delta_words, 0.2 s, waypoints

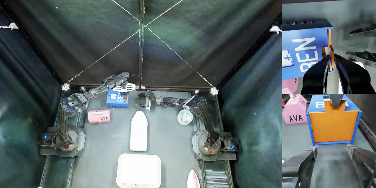R -9 1209 528, -98 18 7, 8 0 100, 52. L -76 1143 540, 14 99 2, 99 -14 -3, 5. Camera 1255, 2 90 43, 100 -2 0

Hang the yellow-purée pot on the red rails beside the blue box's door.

R right 0 tipaway 0 close 1 L right 15 down 4 near 6 cw 1 close 5
